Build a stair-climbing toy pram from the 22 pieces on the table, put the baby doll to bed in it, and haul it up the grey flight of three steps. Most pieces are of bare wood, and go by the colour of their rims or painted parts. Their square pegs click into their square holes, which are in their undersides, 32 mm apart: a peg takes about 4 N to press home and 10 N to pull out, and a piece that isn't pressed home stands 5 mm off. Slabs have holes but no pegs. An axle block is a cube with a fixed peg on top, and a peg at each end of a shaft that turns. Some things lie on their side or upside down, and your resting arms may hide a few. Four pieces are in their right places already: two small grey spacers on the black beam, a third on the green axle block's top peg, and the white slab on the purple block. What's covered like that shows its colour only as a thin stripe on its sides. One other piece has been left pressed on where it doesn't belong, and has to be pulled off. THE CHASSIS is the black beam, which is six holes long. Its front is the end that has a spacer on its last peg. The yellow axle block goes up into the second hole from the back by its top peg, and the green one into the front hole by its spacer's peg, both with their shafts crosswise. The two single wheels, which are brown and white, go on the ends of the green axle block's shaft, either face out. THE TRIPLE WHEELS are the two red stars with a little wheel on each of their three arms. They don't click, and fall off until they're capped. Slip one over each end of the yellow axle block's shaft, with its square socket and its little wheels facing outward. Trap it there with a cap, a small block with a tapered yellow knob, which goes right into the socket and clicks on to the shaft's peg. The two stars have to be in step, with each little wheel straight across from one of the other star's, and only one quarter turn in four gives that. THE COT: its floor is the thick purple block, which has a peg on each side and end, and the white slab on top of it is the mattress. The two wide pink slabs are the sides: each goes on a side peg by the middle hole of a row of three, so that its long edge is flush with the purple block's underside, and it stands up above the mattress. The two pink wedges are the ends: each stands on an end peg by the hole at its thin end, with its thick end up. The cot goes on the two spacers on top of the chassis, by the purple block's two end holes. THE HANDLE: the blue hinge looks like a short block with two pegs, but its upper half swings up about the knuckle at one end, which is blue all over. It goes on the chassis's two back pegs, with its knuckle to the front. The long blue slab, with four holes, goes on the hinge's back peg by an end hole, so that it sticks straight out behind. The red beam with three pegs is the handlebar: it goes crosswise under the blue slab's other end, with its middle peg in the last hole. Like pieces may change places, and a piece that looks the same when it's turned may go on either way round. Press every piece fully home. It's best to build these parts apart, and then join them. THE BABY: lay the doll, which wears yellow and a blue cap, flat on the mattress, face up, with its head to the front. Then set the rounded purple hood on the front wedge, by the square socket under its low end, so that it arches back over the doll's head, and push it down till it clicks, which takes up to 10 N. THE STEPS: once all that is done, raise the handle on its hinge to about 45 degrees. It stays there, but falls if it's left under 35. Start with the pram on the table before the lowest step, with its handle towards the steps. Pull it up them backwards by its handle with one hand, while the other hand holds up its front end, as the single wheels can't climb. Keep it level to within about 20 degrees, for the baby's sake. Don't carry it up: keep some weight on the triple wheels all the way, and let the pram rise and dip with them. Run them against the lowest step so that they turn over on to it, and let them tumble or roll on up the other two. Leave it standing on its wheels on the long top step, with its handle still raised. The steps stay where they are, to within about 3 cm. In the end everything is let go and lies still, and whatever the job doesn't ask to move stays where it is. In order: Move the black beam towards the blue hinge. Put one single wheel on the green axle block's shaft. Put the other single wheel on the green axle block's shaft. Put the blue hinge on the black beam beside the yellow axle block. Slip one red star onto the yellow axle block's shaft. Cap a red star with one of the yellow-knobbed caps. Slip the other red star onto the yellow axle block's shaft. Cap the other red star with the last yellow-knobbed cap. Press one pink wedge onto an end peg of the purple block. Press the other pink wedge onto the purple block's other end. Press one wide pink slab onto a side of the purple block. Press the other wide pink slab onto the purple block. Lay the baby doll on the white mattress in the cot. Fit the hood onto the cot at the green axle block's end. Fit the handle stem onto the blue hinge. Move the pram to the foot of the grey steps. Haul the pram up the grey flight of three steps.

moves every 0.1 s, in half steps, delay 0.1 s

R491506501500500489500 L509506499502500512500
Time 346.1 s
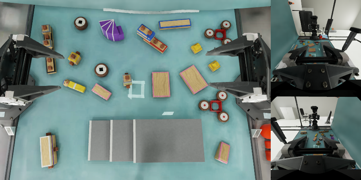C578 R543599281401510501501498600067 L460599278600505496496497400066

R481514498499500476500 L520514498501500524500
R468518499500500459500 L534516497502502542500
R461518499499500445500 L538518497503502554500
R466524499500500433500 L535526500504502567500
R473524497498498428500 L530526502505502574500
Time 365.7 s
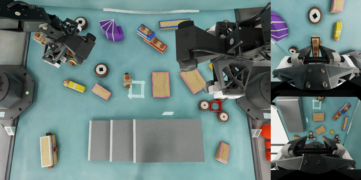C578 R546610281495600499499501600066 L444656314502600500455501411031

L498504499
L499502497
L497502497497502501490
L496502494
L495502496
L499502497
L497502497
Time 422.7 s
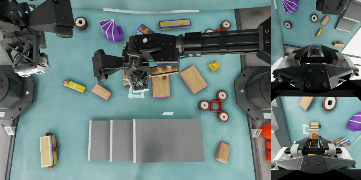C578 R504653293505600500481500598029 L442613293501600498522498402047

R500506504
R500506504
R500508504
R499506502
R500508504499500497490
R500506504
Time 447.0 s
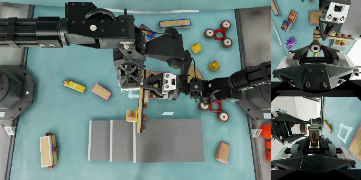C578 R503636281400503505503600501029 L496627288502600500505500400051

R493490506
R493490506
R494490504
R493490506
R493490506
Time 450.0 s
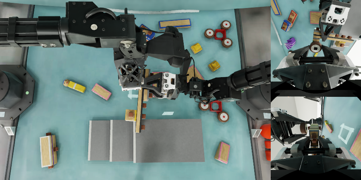C578 R502635281400502505502600501029 L497627289502600500506500400051

L494508498
L494508498
L496508498
L496506498
L494502498499502502490
L496498500499500502490
L494500499
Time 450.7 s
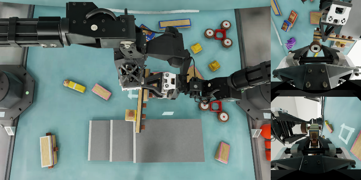C578 R502635281400501505501600501029 L497627289502600500506500400051

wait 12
L502496501
hold
hold
hold
L501502498
L502508496500504500490
L502506496
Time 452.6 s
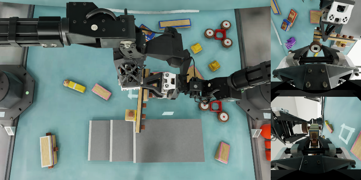C578 R502635281400501505501600501029 L496628289501600500506500400051

L502504496
L500504496
L500506496
L500506496
L500508496
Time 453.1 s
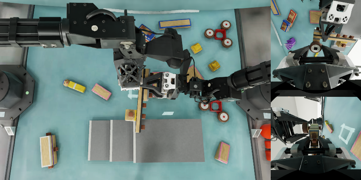C578 R502635281400501505501600501029 L496628289502600500505500400051

L502508496
L500508496
L500508496
L500510496
L499508497
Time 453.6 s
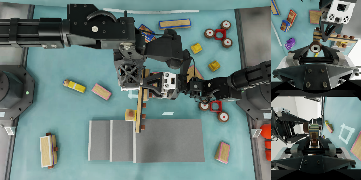C578 R502635281400501505501600501029 L496629289502600500505500400051

L500510496
L501502498500498500490
L500496500
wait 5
R497496503 L501498498497496497490
R493490506501502503490 L501498498494494493490
R492480503501500507490 L498504499495496496490
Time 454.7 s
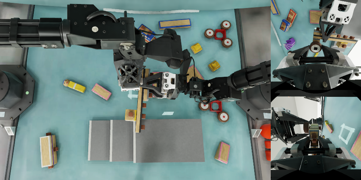C578 R502635281400501505501600501029 L496629289502600499506499400051

R491472501504500510490 L497510497
R493460497506498516490 L496518494499500502490
R492454494507498518490 L494524493498500506490
R492460494505498515490 L493524495
R491464496505498513490 L496524494
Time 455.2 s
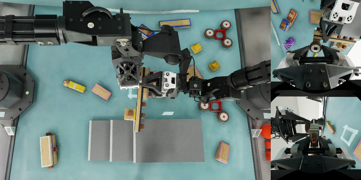C578 R502633282400498505498600503029 L496629289504600498508498400051

R493466497503498512490 L496524494
R493466497503498512490 L496524494
R497490497499500502490 L500516496501502503490
R503518497495500491490 L503510499502504501490
R504516500497500492490 L503510497
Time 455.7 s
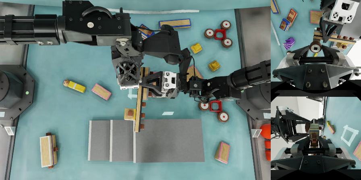C578 R502633282400499505499600503029 L496629289504600498508498400051

R503512497496500494490 L502510496
R503512499 L502512496
R503512497 L502512496
R503512499 L500510496
R503512499 L500510496
R503512497 L502510496
R503510497 L500510496
R503512497 L500510496
R503512497 L502510496
R503512497 L502510496
R503514499 L500510496
R503514497 L500510496
R503512499 L500512496501502503514
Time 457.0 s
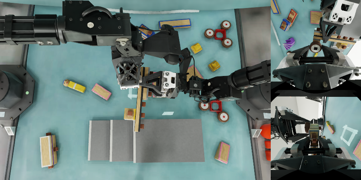C578 R501633282400499506500600503029 L496629290504600498508498400051

R503512497 L500510496501502503514
R503512497 L500510496501502503511
R504510495 L502510494
R503510497 L502510494
R503510497 L503510493
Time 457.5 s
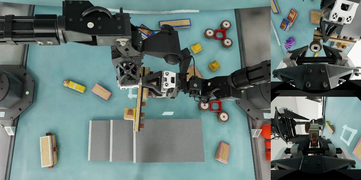C578 R501633282400500506500600502029 L496629290504600498508498400063

R503510497 L502510494
R503510497 L502510494
R502510494 L502510494
R502510494 L502510494
R503510497 L502510494
R503510497 L503510493
R502510494 L502510494
R502510494 L502508494
R503510497 L502508496
R503510497 L502504496
R502512494 L503506499
R503510497 L502506496
R504510495 L502506496
R503510497 L502506496
R503512497 L502506496
R503510497 L502506496
R503510497
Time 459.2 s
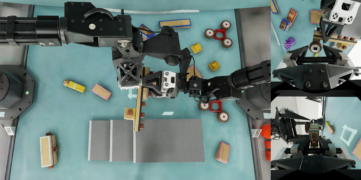C578 R501633282400500506500600502029 L496630289503600498508498400063

R504510495
R502510494
R503510497
R503510497 L499478502
R502510494 L500456500
R496502498508500497490 L491454537500522500500
R490496498517498496490 L481464575500542500500
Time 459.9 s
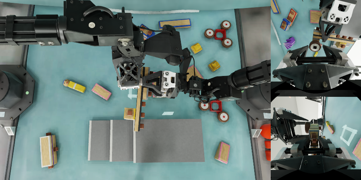C578 R501633282400500506500600503029 L496627289502600498504498400063

R481480498529498497490 L465482618501556498500
R473466502540498498490 L454492644502560496500
R467448497548496499490 L440508651503562499500
R463434495554494501490 L432520645502566501500
R467434495554494501490 L421532634502566501500
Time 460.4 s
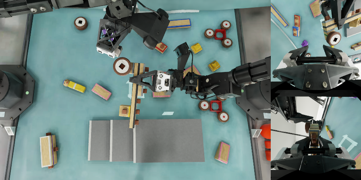C578 R497629284400503507505595531029 L487627313501600498454499411064

R471442503553496499490 L418532622500568500500
R472442510553498499490 L412544610500568500500
R473440512553498499490 L406554603500566500500
R476438511553498499490 L398560591501564498500
R478436510553498499490 L393562583500564500500
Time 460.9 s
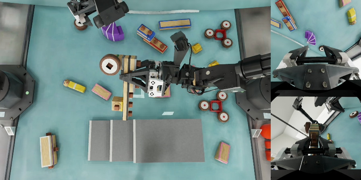C578 R491617284400503505505573568029 L469638340498600499413498451064

R479438513553500499490 L398558567498558499500
R482438512552500500490 L401554554498552499500
R486442513552500500490 L420550535498540499500
R490446513553500499490 L436546523498528499500
R492454514551502498490 L464542509498514499500
